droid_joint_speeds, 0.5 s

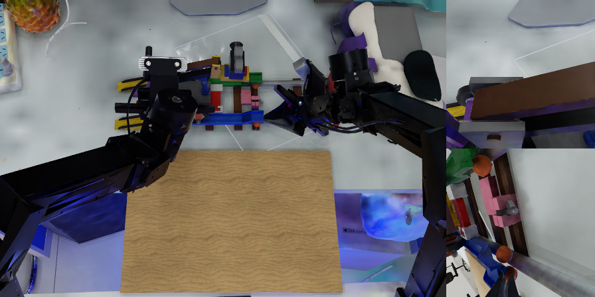R joints 10 111 62 -11 -44 38, 388 -112 35, 21 73 -65, -19 -62 -76, 0. L joints -40 108 59 15 -35 -16, 435 77 78, 87 0 -49, -3 -100 -5, 22. Camera -5 -2 855, 37 -2 -93, -4 -100 1

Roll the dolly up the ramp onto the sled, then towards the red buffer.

[0.00, 0.00, 0.00, 0.00, 0.00, 0.00, 1.00, -0.12, 0.10, 0.18, -0.15, -0.16, 0.00, 1.00]
